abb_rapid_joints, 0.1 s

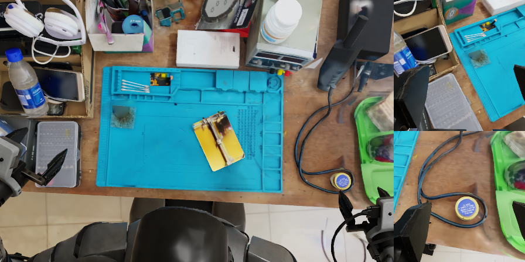R joints 60 -47 -59 -18 53 25 49, 123 -365 114, 74 14 -66, 19 -98 0, 78. L joints 40 65 104 -36 -62 85 -59, 160 281 217, 73 -32 -60, -36 -93 5, 80. Camera 152 15 853, 9 -2 -100, 10 -99 3
T_ROB_R: MoveAbsJ [59.8,-47.0,-58.8,-18.3,52.8,25.3,49.0], vmax, fine, tool0;
T_ROB_R: g_MoveTo 78.2;
T_ROB_L: MoveAbsJ [40.1,65.4,104.2,-35.8,-61.9,85.5,-58.8], vmax, fine, tool0;
T_ROB_L: g_MoveTo 79.8;

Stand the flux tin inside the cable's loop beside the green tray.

T_ROB_R: MoveAbsJ [60.0,-47.3,-60.1,-18.4,53.7,26.2,49.2], vmax, fine, tool0;
T_ROB_R: g_MoveTo 79.8;
